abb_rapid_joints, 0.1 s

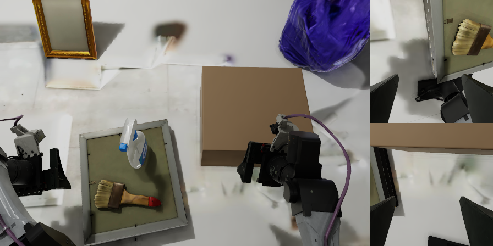R joints -2 59 60 -54 -17 8, 242 -184 197, 58 27 -77, 3 -95 -31, 87. L joints 42 89 81 -83 22 35, 202 355 168, 24 -27 -93, 9 -95 30, 87. Camera 3 0 963, 44 0 -90, 0 -100 0
T_ROB_R: MoveAbsJ [-2.4,59.1,59.8,-54.1,-17.2,7.6], vmax, fine, tool0;
T_ROB_R: g_MoveTo 87.0;
T_ROB_L: MoveAbsJ [42.3,88.8,81.1,-82.6,21.5,34.9], vmax, fine, tool0;
T_ROB_L: g_MoveTo 87.0;

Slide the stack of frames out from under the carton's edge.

T_ROB_R: MoveAbsJ [0.1,54.4,52.0,-48.9,-22.2,13.7], vmax, fine, tool0;
T_ROB_L: MoveAbsJ [48.9,90.0,75.5,-81.4,27.8,42.9], vmax, fine, tool0;
